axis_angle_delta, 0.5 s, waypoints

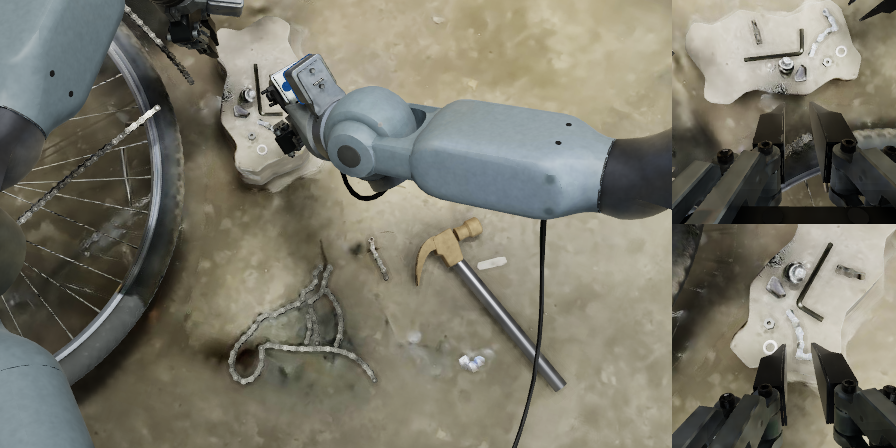R 536 111 178, 37 34 -86, 57 -82 -7, 18. L 611 193 268, -5 -20 -98, -100 3 5, 16. Camera 130 62 1264, 23 -1 -97, -6 -100 0

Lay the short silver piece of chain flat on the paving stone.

done
